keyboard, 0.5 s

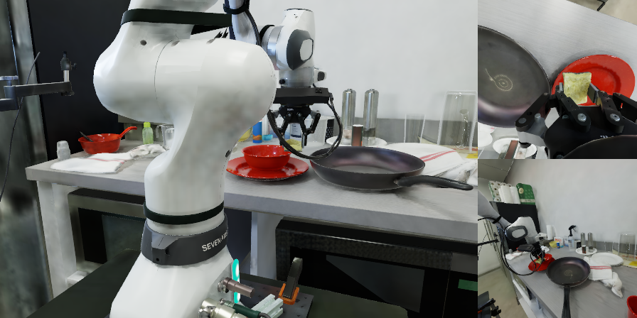R 146 217 980, 1 98 18, -99 -1 11, 45. Camera 328, 0 25 97, 100 1 0

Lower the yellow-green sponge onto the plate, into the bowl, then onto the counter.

> d24 f7 s57 x40
